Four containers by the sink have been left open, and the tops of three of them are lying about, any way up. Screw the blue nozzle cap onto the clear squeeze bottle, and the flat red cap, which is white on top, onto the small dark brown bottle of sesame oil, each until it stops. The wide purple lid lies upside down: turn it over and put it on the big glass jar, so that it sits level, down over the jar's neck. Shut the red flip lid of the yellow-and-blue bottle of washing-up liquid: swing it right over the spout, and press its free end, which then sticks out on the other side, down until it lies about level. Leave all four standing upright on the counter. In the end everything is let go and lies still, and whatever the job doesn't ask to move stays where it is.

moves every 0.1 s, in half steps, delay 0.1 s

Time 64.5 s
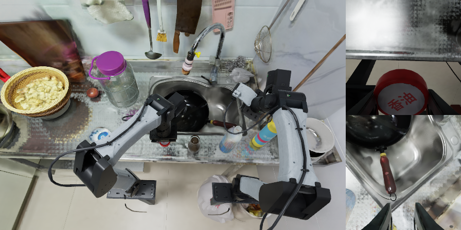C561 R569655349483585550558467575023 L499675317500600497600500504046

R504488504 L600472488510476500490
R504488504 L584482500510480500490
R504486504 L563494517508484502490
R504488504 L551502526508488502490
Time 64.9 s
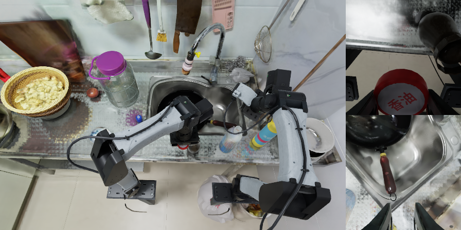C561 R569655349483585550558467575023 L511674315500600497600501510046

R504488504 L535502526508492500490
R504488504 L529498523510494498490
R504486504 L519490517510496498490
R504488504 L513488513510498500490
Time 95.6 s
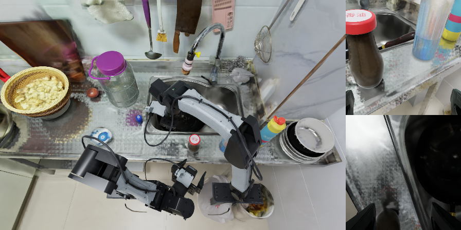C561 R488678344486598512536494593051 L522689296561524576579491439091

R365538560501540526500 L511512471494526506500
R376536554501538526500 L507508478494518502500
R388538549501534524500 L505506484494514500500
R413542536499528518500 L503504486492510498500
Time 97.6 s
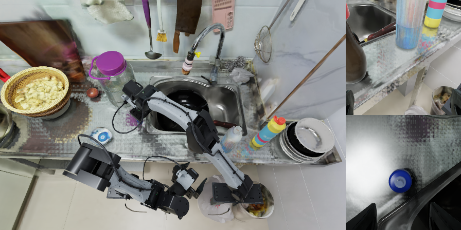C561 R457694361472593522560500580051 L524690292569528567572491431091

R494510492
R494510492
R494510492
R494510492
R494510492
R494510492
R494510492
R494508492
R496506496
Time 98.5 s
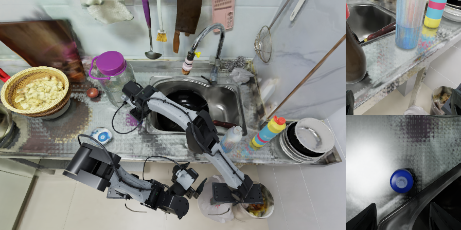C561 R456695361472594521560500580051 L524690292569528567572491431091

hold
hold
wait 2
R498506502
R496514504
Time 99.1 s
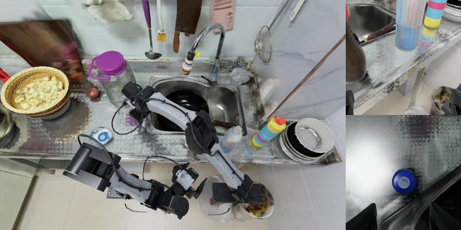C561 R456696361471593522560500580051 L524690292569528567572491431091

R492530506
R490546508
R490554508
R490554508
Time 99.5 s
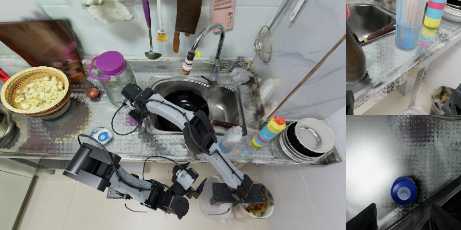C561 R454701362471593522560500580051 L524690292569528567572491431091

R490542508
R492530508
R492516506
R494506504
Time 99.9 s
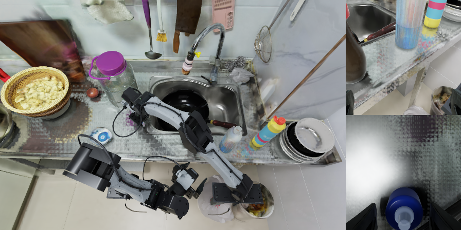C561 R452708363472594521560500580051 L524690292569528567572491431091

R496500504
hold
hold
hold
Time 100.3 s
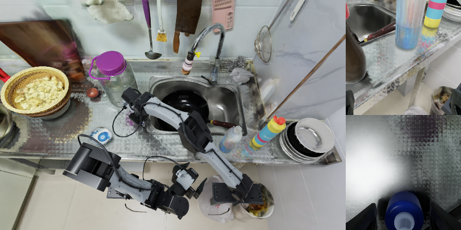C561 R452709364472594521560500580051 L524690292569527567572491431091

hold
R500502500
R502504500
R502506498
R506510496
R508510496
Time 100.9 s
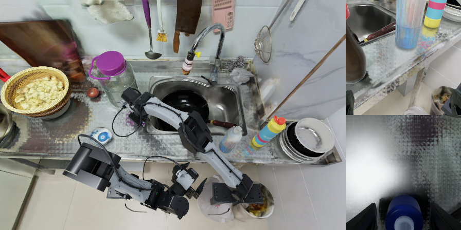C561 R451708364471593522560500580051 L524690292569527567572491431091

R510512494
R510512494496500496468
R510512494496500496468
R510512494496500496485
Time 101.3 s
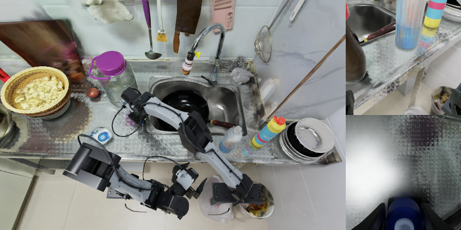C561 R451708364470593523560500580030 L524690292569527567572491431091

R510512494496500496490
R510512494496500496490
R510512494496500496490
R510512494
R508510494
R506506496
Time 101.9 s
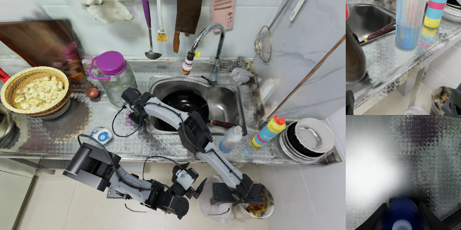C561 R451708364471593522560500580030 L524690292569527567572491431091

R506508496
R508498496
R508490494
R516466495
R522444497498502498490
R541418486498504498490
R553392480500506500490
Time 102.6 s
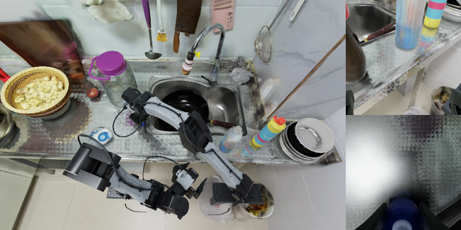C561 R456707360477596517560500580030 L524690292569527567572491431091

R587370466498510502490
R608358463500512504490
R630362458500516506490
R640374454500518506490
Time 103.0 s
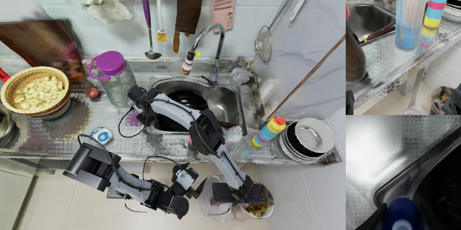C561 R472694353481597514564501577030 L524690292569527567572491431091

R644386448500518506490 L513494511504496500500
R644394444502518506490 L525490523506494498500
R642398442504518508490 L554484548516490497500
R642402442504518510490 L581476568524488497500
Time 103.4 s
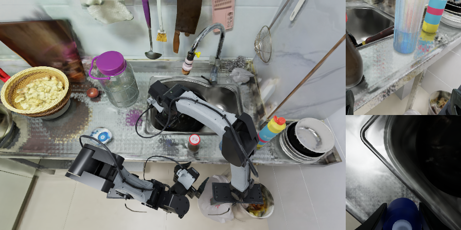C561 R496679342483598513571502571030 L527688295568522570573485433091

R643406440506518510490 L602472582534490500496
R643410438509518512490 L614472585540492502500
R641414436513516511490 L606482579536496508500
R639416436515514511490 L597492570533500513500
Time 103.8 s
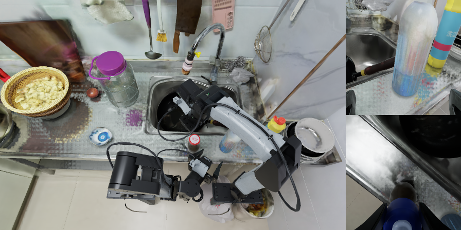C561 R521665331482597516579504561030 L543682309562505578578487439087

R633422436516514509490 L578494555523502511500
R629428436516514507490 L566498543514504509500
R616438441516512503490 L547500532508504506500
R604446447516510501490 L537502526504504504500
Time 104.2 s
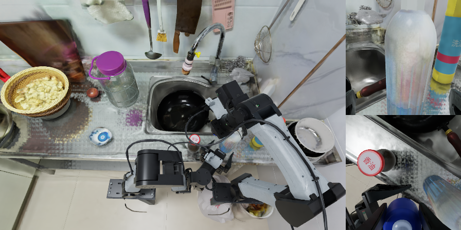C561 R544654320482596524586503550030 L553681316562500578578494438087

R579464470516504501490 L525506517502504504500
R560474487518500501490 L519504513
R536494504514494499490 L515506511
R525510513508492500490 L513506513
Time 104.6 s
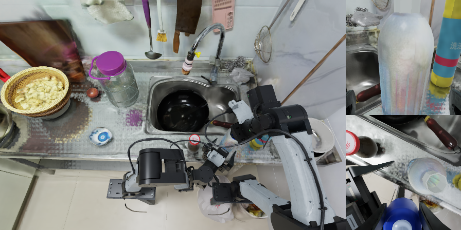C561 R557651318485594529590501544030 L555681317563500577577495437087

R515518513504492500490 L513506513
R509516514504492500490 L513506513
R502508508504492500490 L513506511
R502500504506494500490 L513506511
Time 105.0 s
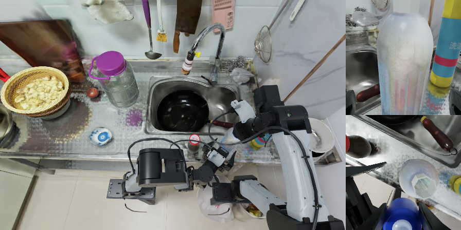C561 R558654320484595528589501546030 L555681317563500577577495437087

R502498500506498500490 L513506513
R502496500506498502490 L513506513
R502496500506498502490 L511506514
R502496500506498502490 L511506512
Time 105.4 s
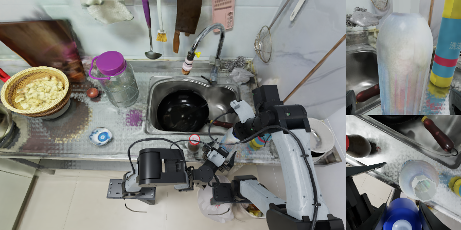C561 R558654320484595528588501547030 L555681317564500577577495437087

R502496500506498500490 L511506512
R502496500506500500490 L511506514
R502496500506500500490 L511506514
R502496500506500500490 L511506514
R502496500506500500490 L511506514
R502496500506500500490 L511506512
R502496498 L508504510
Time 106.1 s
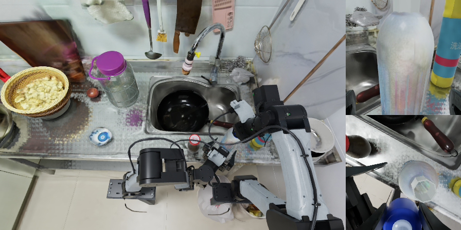C561 R558654320484595528588501547030 L555682318563500578577495437087

R502496498 L506502504
R502496498 L506502504
R502496498 L504502504
L504502504
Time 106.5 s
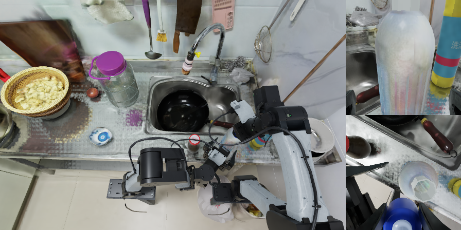C561 R558654320484594530588500547030 L556682318563500577577496437087

L504502504
L504502504
L504502504
L504502504
L502502504
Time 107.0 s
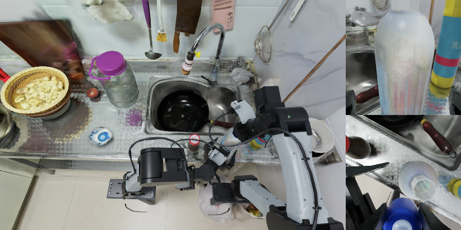C561 R558654320484594530588500547030 L556682318563500577577496437087

hold
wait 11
R502500506 L504504506
R507500512 L510506510500498502500
R511502526500498502490 L523512523502498504500
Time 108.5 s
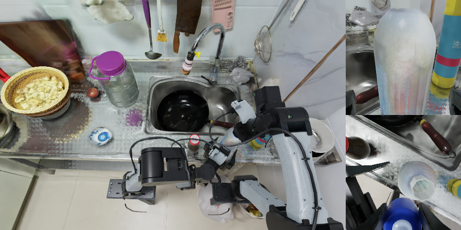C561 R559654320484594531588500547030 L557683319563501578578497437087

R514502535 L531514531502496506500
R510504536 L534514537502498506495
R505504532502494504490 L532508535500500504495
R501508518 L525500525
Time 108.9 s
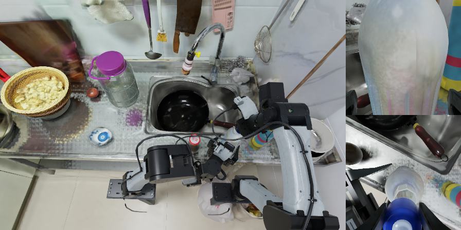C561 R562655326484594532589499546030 L562685326561502579579500439083

R498512508 L519498517
R494510502 L512498505
R494508500 L506500502
R494502502
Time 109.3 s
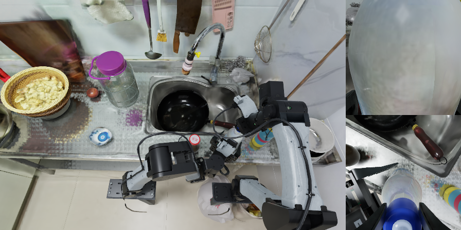C561 R562656327484594531588499547030 L564685328561502579579500439083

R494502502
R494502502
R494500502
R494502502
R494502502
R494502502
R494502502
R494502500
R496502500
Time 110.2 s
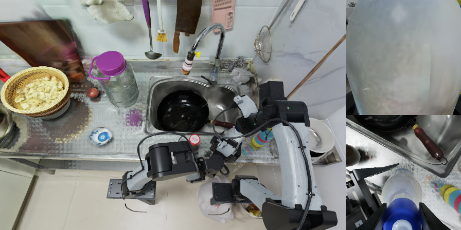C561 R562656327484593531588500547030 L564685328562502579579500438083

hold
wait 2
R496504500
R494506500
R494510500
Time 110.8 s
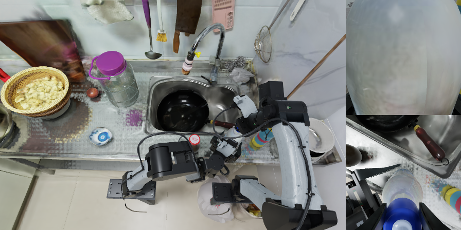C561 R561657327483594531588500548030 L564685328562502579579500438083

R494512500
R496514500
R496514498
R496510498
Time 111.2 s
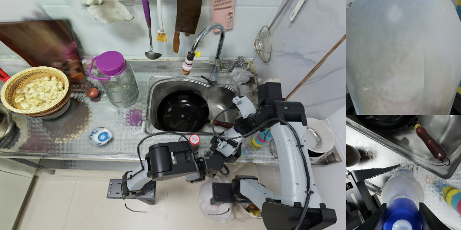C561 R561659327483594530588501548030 L564685328562502579579500438083

R498508496
R500508496
R500508496
R498510494
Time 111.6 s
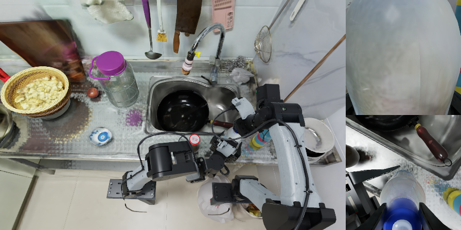C561 R561661328482593531588501548030 L564685328562502579579500438083

R500514496
R500512496
R502512496
R502512496
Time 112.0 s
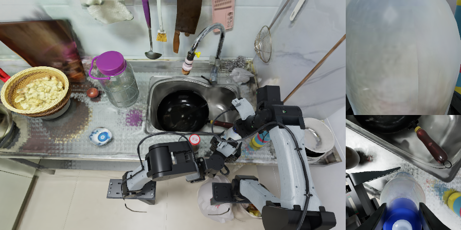C561 R561661328482593533588500548030 L564685328562502579579500438083

R502512496
R502512496
R502512496
R502512496
R502512496
R502512496 L500500500500500498463
R502512496 L500500500500500498463
R502512496 L500500500500500500484
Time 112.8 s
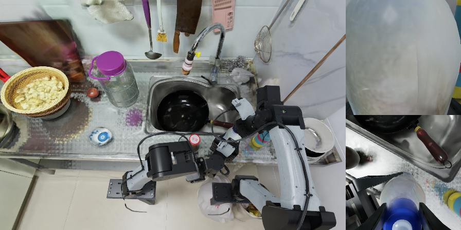C561 R561661328482593533588500548030 L564685328562502579579500438062

R502512496 L500500500502500500485
R502512496 L500500500502500500485
R502512496 L500500500500500500485
R502512496
R502512496
R502512496496502498519
R502512496496502498519
R502508496496502498512
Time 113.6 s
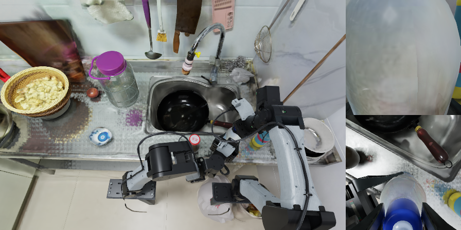C561 R561662327482593531588501548047 L565685328562502579579500438062

hold
hold
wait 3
R502498500500494498500
R502496500498486498500
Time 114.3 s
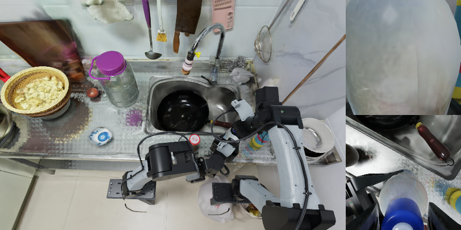C561 R561663327482594531588501548047 L565685328562502579579500438062

R500496500496466494500
R500490500496450492500
R498486502496432490500
R496484502496420490500
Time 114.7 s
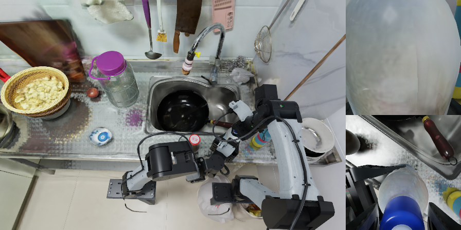C561 R562664326482597518574502567047 L565685328562502579579500438062

R494484504498410490500
R494482504502406490500
R496484504503404488500
R498486504503404486500
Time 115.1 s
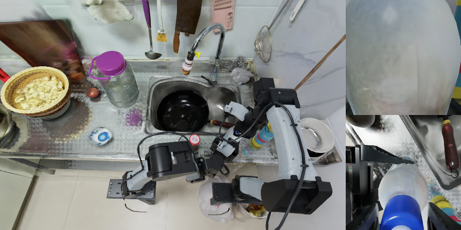C561 R562663326481598507545502589047 L565685328562502579579500438062

R500488502503404484500
R500490502505404484500
R502492502507404482500
R504492502507404482500
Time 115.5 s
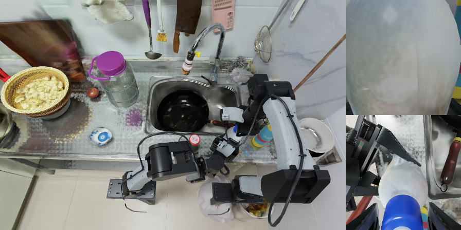C561 R562663325488599500501501600047 L565685328562502579579500438062

R504494502507410482500
R506494502507418484500
R504492502505434486500
R504492502506448490500
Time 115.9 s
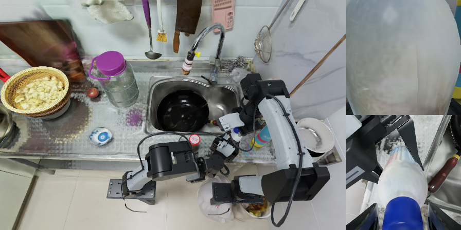C561 R562663325496600498462500593047 L565685328562502579579500438062

R502492502506466494500
R502492502504480496500
R500492500504488498500
R498492500504490498500
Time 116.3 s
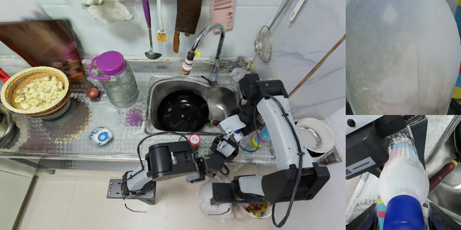C561 R563663325498600498452501588047 L565685328562502579579500438062

R496492500504492500500
R498492500502494500500
R498492500502494500500
R498492502504494500500
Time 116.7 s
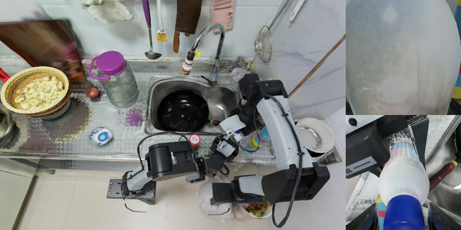C561 R563663325498600498451501587047 L565685328562502579579500438062

R498492502504494500500
R498492502504494500500
R498492500
R498492500
R498492500
R498492500
R498492500
R498492500
R498492502
R498492502
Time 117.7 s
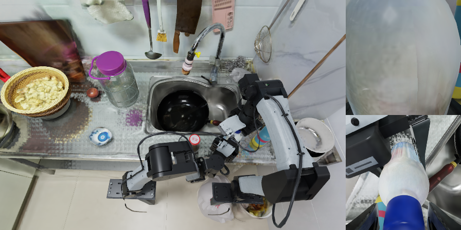C561 R563663325499600499449500586047 L565685328562502579579500438062

R498494502
R500496502
R500496502
R500496500
R500496500
R500496500
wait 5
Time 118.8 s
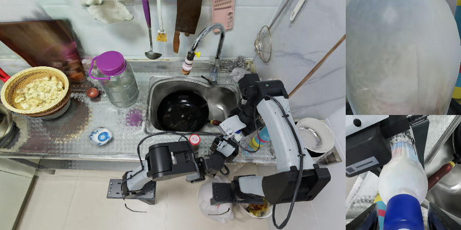C561 R562662325499600500449499586047 L565685328562502579579500438062

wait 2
R500500502500502500471
R500502502500502500471
R500506502498502500486
R500508500498500500489
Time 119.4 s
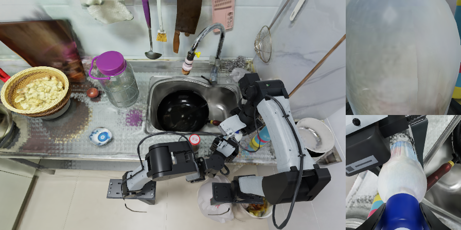C561 R562662325499600500449499586030 L565685328562502579579500438062

R500506498498532500489
R502510498498562500489
R502514498498588500490
R500516498498600500490
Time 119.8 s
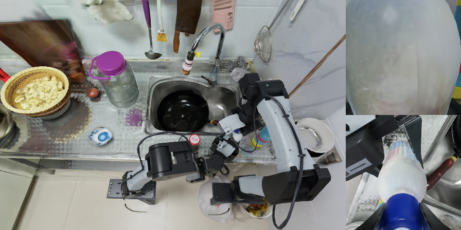C561 R562662325499600501467499595030 L565685328562502579579500438062

R500520496496608502490
R502522496496610502490
R502524496496612502490
R500526498494614502490
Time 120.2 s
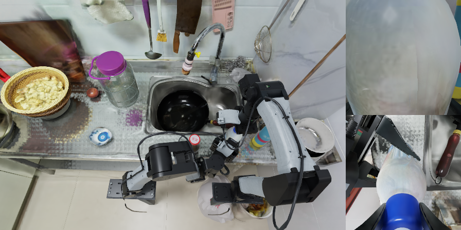C561 R562663326499600502517498598030 L565685328562502579579500438062

R502524496494614502490
R502524496494614502490
R502526498494614502490
R502526498494614502490
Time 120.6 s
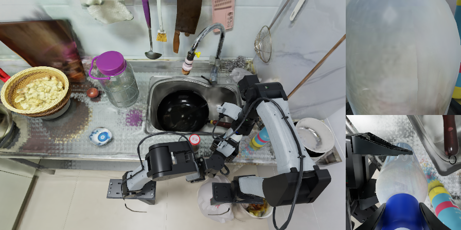C561 R562664326499600503565499576030 L565685328562502579579500438062

R502530496494616502490
R502532496492616502490
R502534498492618502490
R502532498490618502490
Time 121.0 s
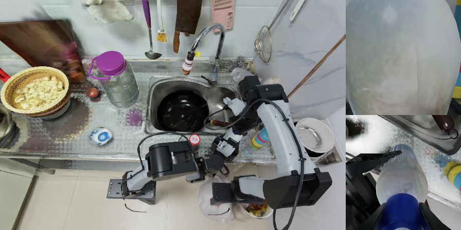C561 R562664326499600505594499535030 L565685328562502578578500438062

R502528498490620502490
R502524498488624503490
R502524498488626503490
R502526498490626502490
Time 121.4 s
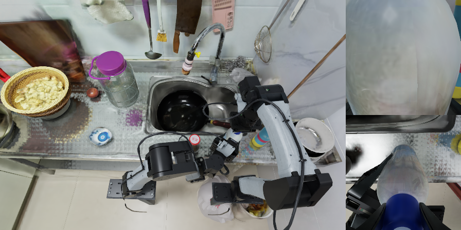C561 R562664326500600505599501485030 L565685328563502578578500437062

R502530498490626504490
R500500500500500500490
R500500500500500500490 L492500504502492500490
L492500504502492500490
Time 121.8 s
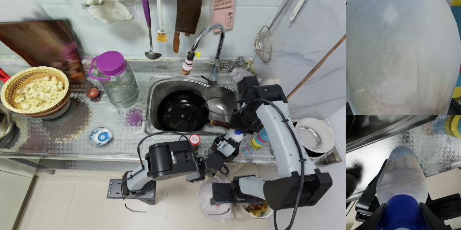C561 R563664326503600505595499468030 L565685328564502577577499436062

L494502504500494500490
L494502504500494500490
R502502500500520502490 L494502504500494500490
R500506500500538502490 L494502504500494500490
R500508500500554504490 L494502502500494500490
R500512500500568504490 L494500504500494500490
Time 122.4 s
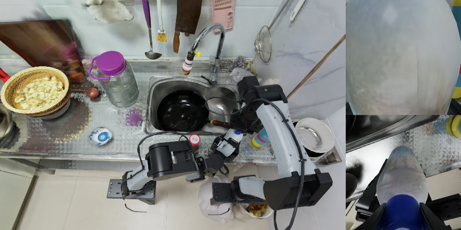C561 R563664326503600505594499466030 L566685327565502576576499435062

R500514502502584506490 L492502506502492502490
R500500500500500500490 L488502509502488502490
R500500500500500500490 L486502511502486504490
L485502513502486504490
